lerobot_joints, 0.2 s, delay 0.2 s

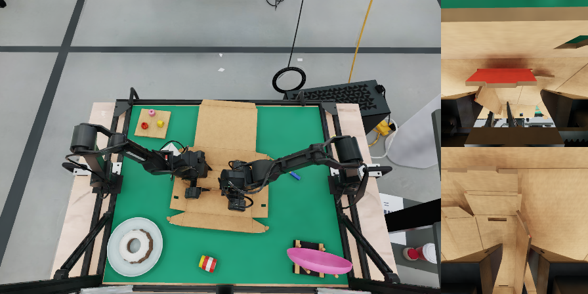R joints 5 116 72 -24 4 10, -27 -23 17, 4 38 -93, -100 9 0, 28. L joints 5 103 35 23 6 7, 13 68 14, -5 -70 -71, 100 -8 1, 80. Camera -284 9 1012, 40 1 -91, 1 -100 -1
{"right_j1.pos": 5.0, "right_j2.pos": 116.5, "right_j3.pos": 71.8, "right_j4.pos": -23.7, "right_j5.pos": 3.7, "right_j6.pos": 9.6, "right_grip.pos": 35, "left_j1.pos": 5.0, "left_j2.pos": 103.0, "left_j3.pos": 35.1, "left_j4.pos": 22.8, "left_j5.pos": 5.7, "left_j6.pos": 7.3, "left_grip.pos": 100}

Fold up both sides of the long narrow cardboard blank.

{"right_j1.pos": 5.0, "right_j2.pos": 116.5, "right_j3.pos": 71.8, "right_j4.pos": -23.7, "right_j5.pos": 3.7, "right_j6.pos": 9.6, "right_grip.pos": 35, "left_j1.pos": 5.9, "left_j2.pos": 103.2, "left_j3.pos": 35.4, "left_j4.pos": 22.5, "left_j5.pos": 6.9, "left_j6.pos": 8.3, "left_grip.pos": 84}
